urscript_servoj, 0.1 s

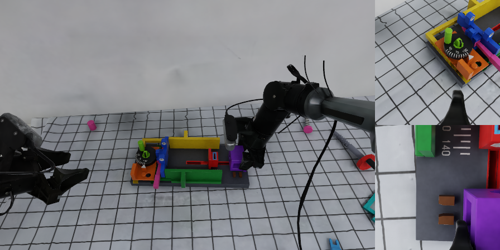R joints 23 122 -91 15 58 -75, 395 -95 52, 0 24 -97, 100 -3 -1, 50. L joints 34 66 -39 -59 62 99, 276 273 207, 60 -50 -63, -64 -77 1, 56. Camera 24 39 577, 69 2 -72, -1 -100 -4
servoj([0.3972, 2.1280, -1.5928, 0.2696, 1.0201, -1.3156]) # right
rq_move(128) # right
servoj([0.5945, 1.1575, -0.6836, -1.0321, 1.0861, 1.7239]) # left
rq_move(114) # left

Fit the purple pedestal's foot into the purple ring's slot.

rq_move(93) # right
rq_move(111) # left
